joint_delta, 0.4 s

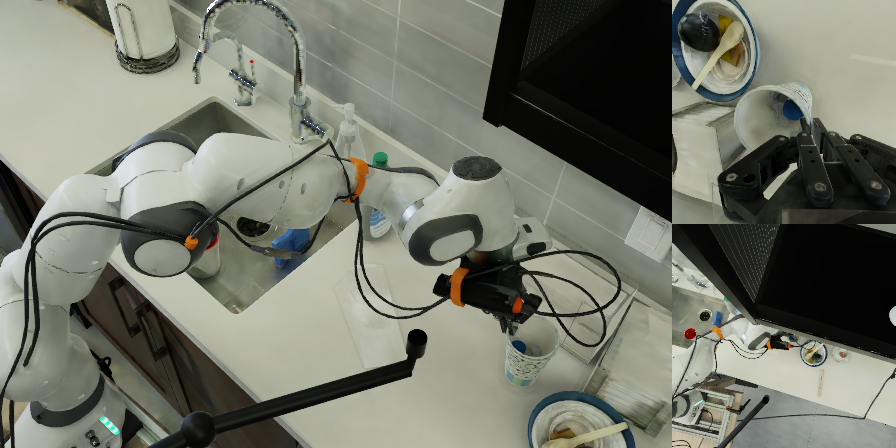R joints -37 33 -6 -86 -14 133 -38, 549 -541 146, 3 -35 -94, -9 93 -35, 7. Camera -153 -737 1203, 49 42 -76, 64 -77 0

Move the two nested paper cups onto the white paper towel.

R499499501500501498493501
